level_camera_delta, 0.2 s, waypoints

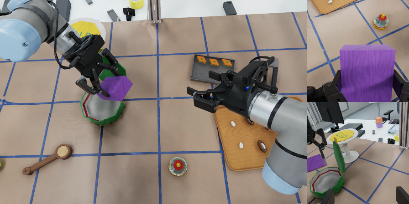R 102 495 282, -65 44 62, 74 18 64, 87. L -158 552 305, 51 80 -30, -45 -5 -89, 71. Camera 796, -5 91 41, 100 5 0

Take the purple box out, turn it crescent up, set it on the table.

R476503476527486514500 L554460500479504460489
